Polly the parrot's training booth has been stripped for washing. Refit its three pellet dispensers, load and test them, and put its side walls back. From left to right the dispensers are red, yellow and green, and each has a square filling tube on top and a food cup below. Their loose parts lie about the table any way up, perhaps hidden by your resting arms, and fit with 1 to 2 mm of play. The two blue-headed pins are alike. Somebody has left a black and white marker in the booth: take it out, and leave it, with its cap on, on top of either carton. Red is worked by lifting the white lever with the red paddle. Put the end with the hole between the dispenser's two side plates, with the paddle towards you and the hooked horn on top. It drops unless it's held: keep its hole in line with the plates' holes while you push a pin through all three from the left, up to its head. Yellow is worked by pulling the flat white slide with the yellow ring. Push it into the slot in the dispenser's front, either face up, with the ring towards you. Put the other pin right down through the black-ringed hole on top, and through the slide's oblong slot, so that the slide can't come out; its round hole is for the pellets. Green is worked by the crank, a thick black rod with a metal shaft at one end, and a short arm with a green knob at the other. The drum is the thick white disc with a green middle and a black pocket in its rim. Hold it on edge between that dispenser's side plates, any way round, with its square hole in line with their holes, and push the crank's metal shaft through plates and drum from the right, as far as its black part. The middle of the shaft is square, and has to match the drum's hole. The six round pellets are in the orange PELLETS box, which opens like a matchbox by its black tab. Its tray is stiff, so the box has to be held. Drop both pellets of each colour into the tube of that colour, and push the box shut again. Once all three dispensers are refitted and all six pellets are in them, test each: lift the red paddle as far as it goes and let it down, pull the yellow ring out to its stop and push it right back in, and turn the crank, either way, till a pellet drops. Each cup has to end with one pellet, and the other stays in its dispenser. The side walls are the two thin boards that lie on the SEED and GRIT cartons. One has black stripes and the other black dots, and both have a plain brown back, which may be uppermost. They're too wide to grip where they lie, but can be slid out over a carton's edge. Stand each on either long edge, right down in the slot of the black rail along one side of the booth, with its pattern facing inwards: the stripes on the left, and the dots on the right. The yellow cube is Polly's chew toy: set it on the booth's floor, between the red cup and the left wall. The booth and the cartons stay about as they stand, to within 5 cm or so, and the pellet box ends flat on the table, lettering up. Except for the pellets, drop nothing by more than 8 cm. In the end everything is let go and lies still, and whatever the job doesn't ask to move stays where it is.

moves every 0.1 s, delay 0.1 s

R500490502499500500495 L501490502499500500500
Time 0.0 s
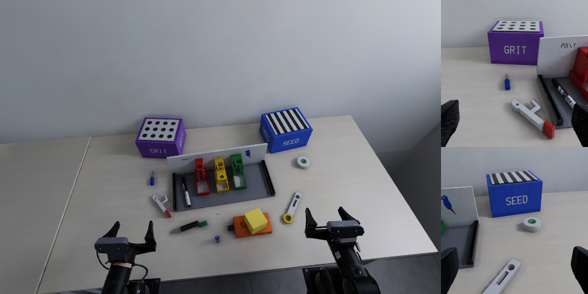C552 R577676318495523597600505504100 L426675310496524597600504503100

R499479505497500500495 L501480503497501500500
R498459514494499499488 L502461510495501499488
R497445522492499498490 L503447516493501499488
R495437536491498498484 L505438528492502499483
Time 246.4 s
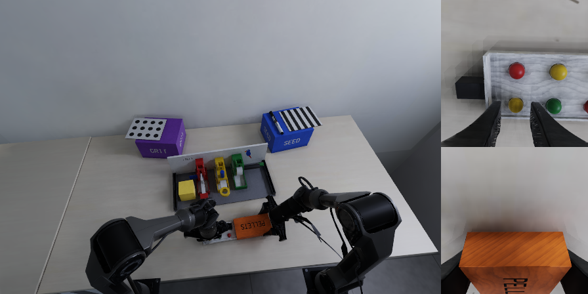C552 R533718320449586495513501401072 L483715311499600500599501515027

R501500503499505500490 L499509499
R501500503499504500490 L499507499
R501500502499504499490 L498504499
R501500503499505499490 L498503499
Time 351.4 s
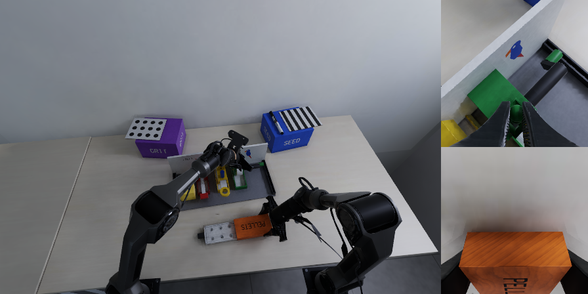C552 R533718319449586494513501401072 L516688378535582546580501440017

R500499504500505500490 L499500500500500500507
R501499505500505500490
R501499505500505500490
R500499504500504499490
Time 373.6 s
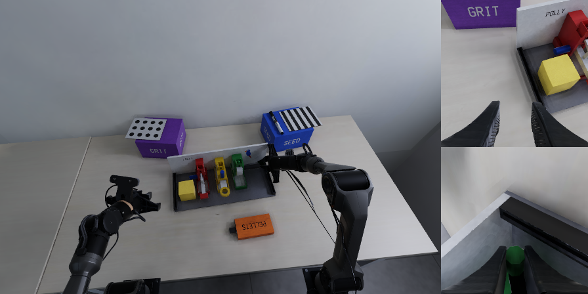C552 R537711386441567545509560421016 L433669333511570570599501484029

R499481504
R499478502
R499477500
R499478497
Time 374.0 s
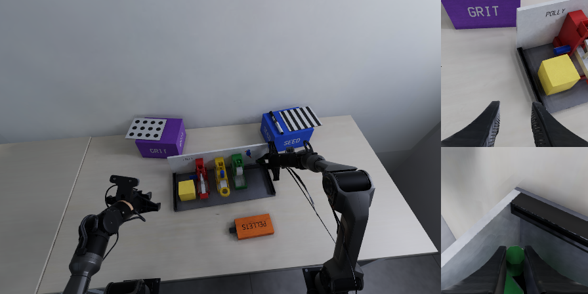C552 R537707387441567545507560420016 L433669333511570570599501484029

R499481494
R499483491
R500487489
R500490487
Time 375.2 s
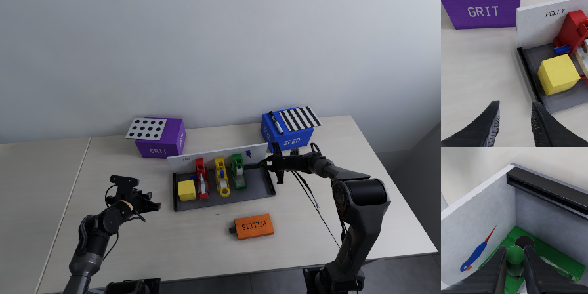C552 R538701378440566546508561421016 L433669333511570570599501484029

R499512488
R499513489
R499517489
R499520490498499498500
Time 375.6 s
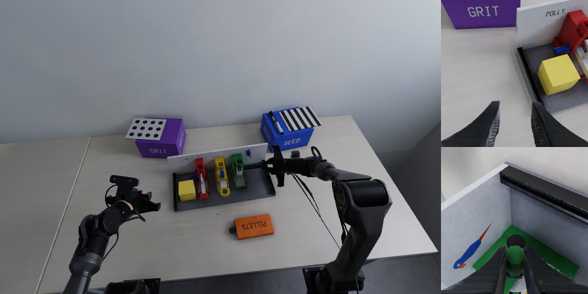C552 R538701376440564548507564423016 L433669333511570570599501484029

R499523491497499498500
R499527492496499498500
R498530494496499498500
R498533495495500498500
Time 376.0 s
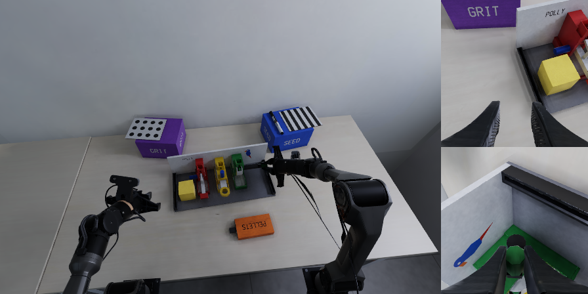C552 R538701377439562549507566425016 L433669333511570570599501484029

R499536497494500497500
R498536495493501497500
R497536493492501496500
R498535491492501495500
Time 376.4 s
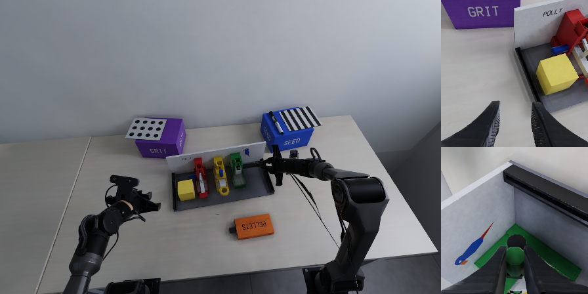C552 R537701379437560549507568427015 L433669333511570570599501484029

R498535489492501495500
R498535489492501495500
R499535489491501495500
R499535488491502495500
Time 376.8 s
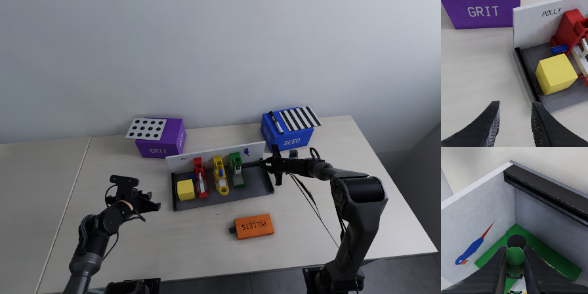C552 R537702379437560549507568427015 L433669333511570570599501484029

R499535488491502495500
R499535488491502495515
R499535488491501495515
R501529489493501496509
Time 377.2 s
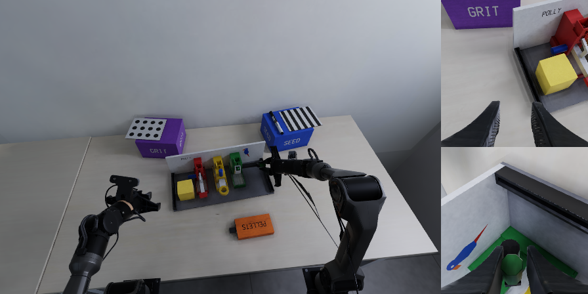C552 R536709377439564546508563422029 L433669333511570570599501484029

R503511496498501497500
R504504499
R504504499
R510500496
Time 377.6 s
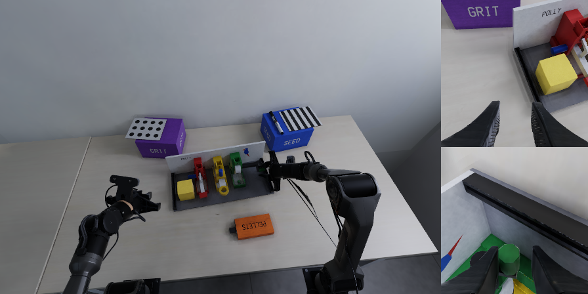C552 R536710376439565544509561421029 L433669333511570570599501484029

R516496494
R520490490
R524483488
R524480486
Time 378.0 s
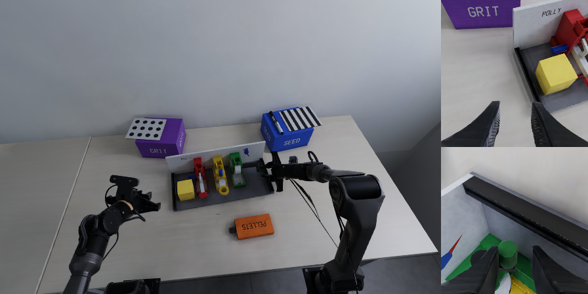C552 R540708374439566544509561421029 L433669333511570570599501484029

R523480485
R519484488
R515488490
R510493494
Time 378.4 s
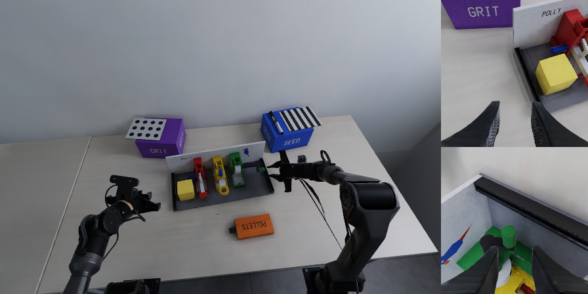C552 R545702370439566544510561421029 L433669333511570570599501484029

R507497496
R505499498
R505499499
R505499499
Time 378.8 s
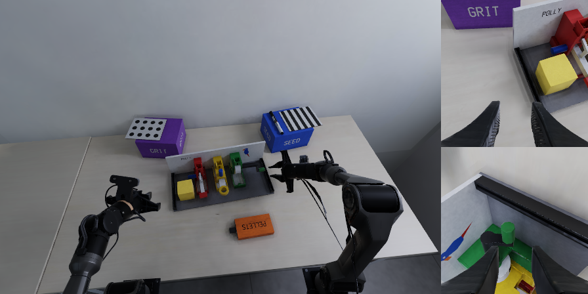C552 R546702369439566543510561421029 L433669333511570570599501484029

R505499499
R505499500
R505499500
R505499499
R505499499
R505499500
R505499500
R505499500
R498492498502498496500
R490486497504494494500
R477475493507487489506
R466466492509481485506
R460473484508476479507
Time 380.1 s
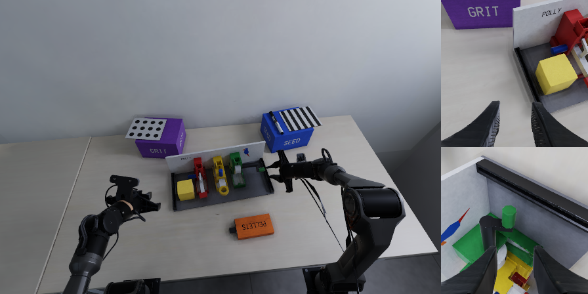C552 R539696366439569538525563426035 L433669333511570570599501484029

R459486475505474475500
R464502469503475472506
R470510469503476470500
R476508475507478469506
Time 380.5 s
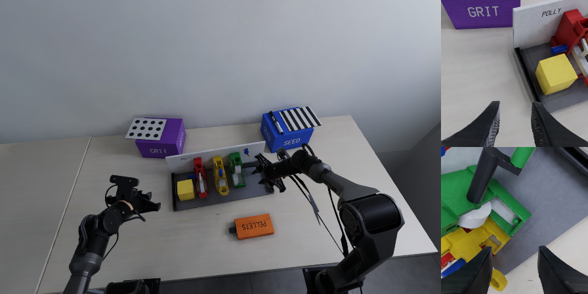C552 R527695355452585522563551442042 L433669333511570570599501484029

R478503481512479469500
R477493490518480471506
R475485497523481474500
R468474504528481479506
